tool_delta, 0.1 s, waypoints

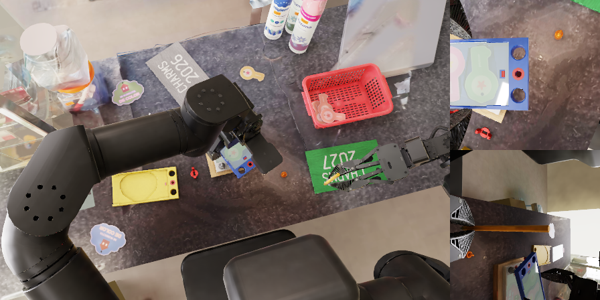R 258 807 137, -85 48 -22, -25 1 97, 6. L 23 834 236, 1 100 0, -81 1 -59, 88. Camera 931, 0 97 26, 100 0 0

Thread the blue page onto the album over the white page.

R501500500500500500494 L438490516498499544482
